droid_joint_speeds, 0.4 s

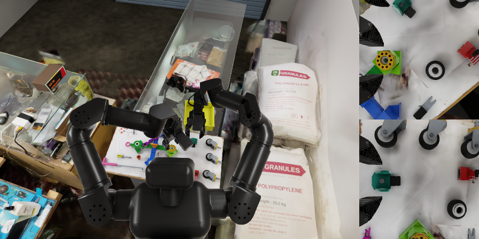R joints -124 -25 138 -81 -27 -50 67, 408 -128 58, -25 2 -97, 9 100 -1, 53. L joints -123 24 -108 -124 33 37 -67, 338 -4 94, 1 0 -100, -59 80 0, 47. Camera -159 -7 1091, 55 -3 -84, -2 -100 3

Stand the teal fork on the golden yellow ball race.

[0.06, 0.01, 0.00, 0.00, 0.07, 0.01, -0.06, 0.49, 0.00, 0.00, 0.00, 0.00, 0.00, 0.00, 0.00, 0.54]
